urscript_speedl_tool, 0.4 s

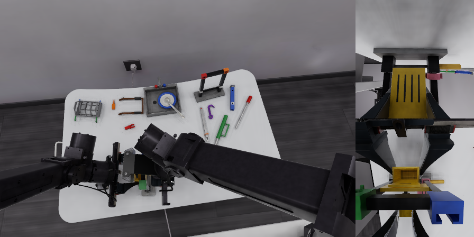R -56 636 95, -33 94 -1, -3 1 100, 17. L -113 678 93, 77 64 2, -3 0 100, 40. Camera 743, 0 93 37, 100 0 0

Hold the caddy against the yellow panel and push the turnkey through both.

speedl(in_tool([0.008, 0.001, 0.000, 0.01, -0.06, 0.01]), a=5) # right
rq_move(255) # right
speedl(in_tool([0.001, 0.001, 0.000, 0.00, 0.00, 0.00]), a=5) # left
rq_move(255) # left
